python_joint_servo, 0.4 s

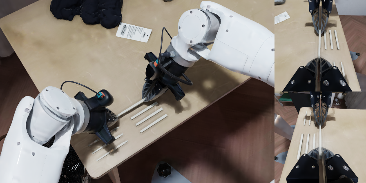R joints -55 -32 40 -74 13 -3 71, 404 -264 26, -1 58 -82, 100 1 0, 6. L joints 58 -89 -44 -72 25 37 -65, 402 -155 21, 1 -57 -82, -100 -3 0, 4. Camera 91 -28 820, 38 -25 -89, -54 -84 0
right.servo_j([-0.959, -0.553, 0.696, -1.288, 0.228, -0.055, 1.247])
right.gripper.move(0.006)
left.servo_j([1.013, -1.553, -0.769, -1.263, 0.436, 0.653, -1.128])
left.gripper.move(0.004)

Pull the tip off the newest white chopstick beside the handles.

right.servo_j([-0.948, -0.550, 0.681, -1.287, 0.233, -0.060, 1.246])
right.gripper.move(0.000)
left.servo_j([1.015, -1.541, -0.769, -1.274, 0.434, 0.647, -1.138])
left.gripper.move(0.000)
